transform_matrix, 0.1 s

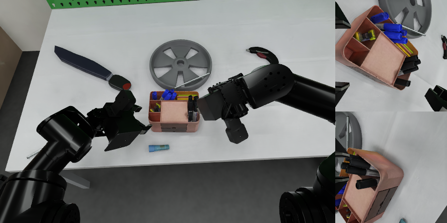R 363 -107 176, 41 25 -88, -47 88 3, 28. L 348 101 136, 35 -65 -68, -88 -47 -1, 75. Camera -1 -1 857, 46 2 -89, -3 -100 -4
right matrix: -0.782 -0.470 0.409 0.363 -0.401 0.882 0.248 -0.107 -0.477 0.030 -0.878 0.176; gripper: 0.028
left matrix: 0.312 -0.883 0.350 0.348 -0.602 -0.469 -0.646 0.101 0.735 -0.009 -0.678 0.136; gripper: 0.075

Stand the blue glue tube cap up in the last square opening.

right matrix: -0.782 -0.470 0.409 0.363 -0.400 0.882 0.249 -0.107 -0.477 0.031 -0.878 0.176; gripper: 0.030
left matrix: 0.197 -0.959 0.205 0.302 -0.673 -0.284 -0.683 0.125 0.713 -0.004 -0.701 0.116
